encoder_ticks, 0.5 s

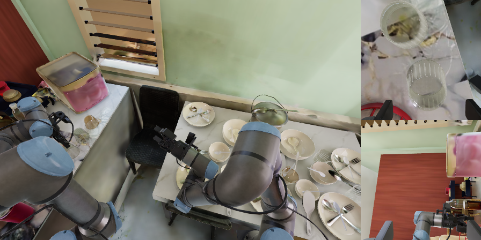R joints -29 -121 -126 79 86 89, 428 80 288, 55 82 19, 10 16 -98, 88. L joints -52 -99 -108 -62 92 72, 485 607 106, 0 0 -100, -56 -83 0, 88. Camera -42 -29 953, 63 -1 -78, -1 -100 1
1719,670,614,2944,3032,3061,88,1461,917,817,1342,3091,2869,88

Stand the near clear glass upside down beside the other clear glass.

1719,670,614,2944,3032,3061,88,1461,944,858,1275,3091,2870,87
